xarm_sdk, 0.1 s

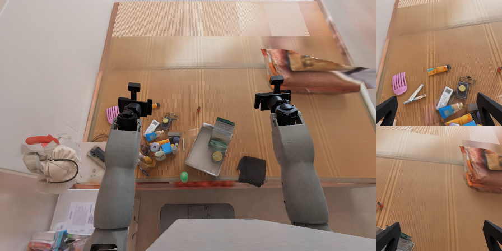R 611 -289 522, 81 -9 -58, 0 -99 15, 89. L 595 281 499, 79 6 -61, -3 -99 -14, 89. Base. Camera 161 61 1208, 40 0 -91, -1 -100 0
right.set_servo_cartesian([610.6, -288.7, 522.2, 165.3, -53.3, 11.9])
right.set_gripper_position(845)
left.set_servo_cartesian([594.9, 280.7, 499.0, -167.2, -51.0, -11.9])
left.set_gripper_position(840)
base.move(0.0, 0.0, 0.0)

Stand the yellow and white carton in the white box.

base.move(7.9, -6.1, 0.0)
